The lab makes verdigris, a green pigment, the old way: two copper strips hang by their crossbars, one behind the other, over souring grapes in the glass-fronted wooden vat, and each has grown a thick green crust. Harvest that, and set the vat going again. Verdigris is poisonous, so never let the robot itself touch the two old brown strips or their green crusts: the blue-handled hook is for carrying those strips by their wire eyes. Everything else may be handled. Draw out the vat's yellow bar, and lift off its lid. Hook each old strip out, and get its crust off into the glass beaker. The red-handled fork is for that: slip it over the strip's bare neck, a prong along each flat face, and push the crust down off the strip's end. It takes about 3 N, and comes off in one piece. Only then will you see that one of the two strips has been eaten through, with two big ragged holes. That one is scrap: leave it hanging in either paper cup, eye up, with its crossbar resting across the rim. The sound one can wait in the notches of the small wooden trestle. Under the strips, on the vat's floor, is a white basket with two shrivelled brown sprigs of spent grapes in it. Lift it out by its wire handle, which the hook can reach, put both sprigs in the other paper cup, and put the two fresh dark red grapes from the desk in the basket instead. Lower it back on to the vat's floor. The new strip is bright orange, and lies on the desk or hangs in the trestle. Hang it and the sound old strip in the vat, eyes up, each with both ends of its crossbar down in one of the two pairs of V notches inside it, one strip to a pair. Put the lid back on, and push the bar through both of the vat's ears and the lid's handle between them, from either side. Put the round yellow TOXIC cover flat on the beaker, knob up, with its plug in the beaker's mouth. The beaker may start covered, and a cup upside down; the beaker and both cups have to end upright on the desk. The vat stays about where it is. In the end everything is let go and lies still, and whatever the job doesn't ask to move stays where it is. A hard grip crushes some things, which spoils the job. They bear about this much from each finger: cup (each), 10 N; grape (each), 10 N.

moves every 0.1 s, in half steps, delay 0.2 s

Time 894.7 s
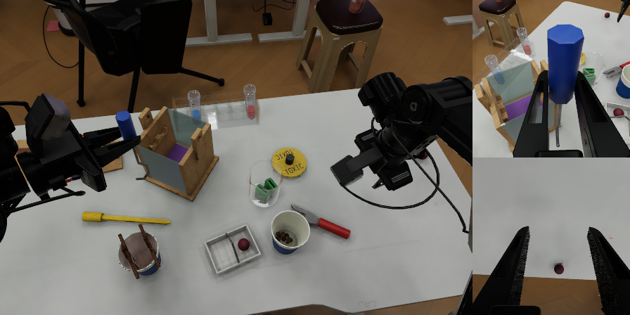C557 R569642330504599516457487589050 L460598320576519562563501422020

R548514528501504496500
R548514526501504494500
R557514534503502492500
R564518541503504492500
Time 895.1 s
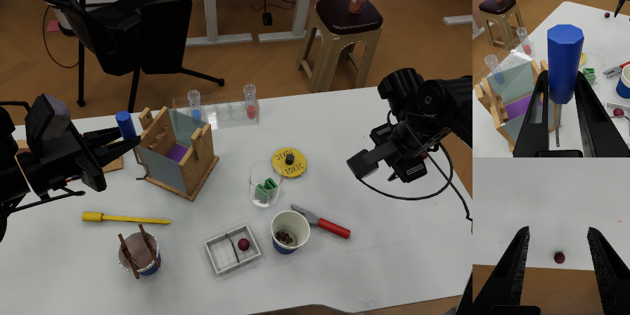C557 R578645335508598516457488590050 L460598320576519562563501422020

R548514528501504494500
R546516528501504494500
R555518534503502492500
R566522540504504490500
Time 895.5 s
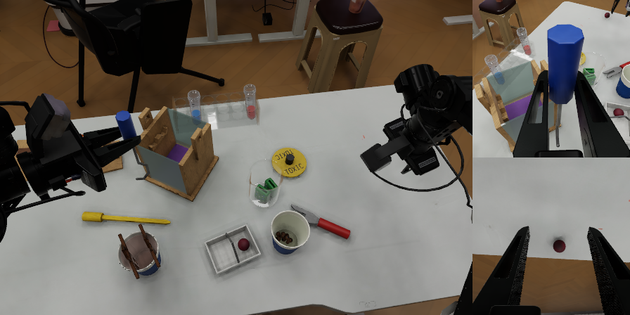C557 R590648342513598518458489590050 L460598320576519562563501422020

R548518526501504492500
R546520528501504492500
R555522534502502490500
R561526537502504490500
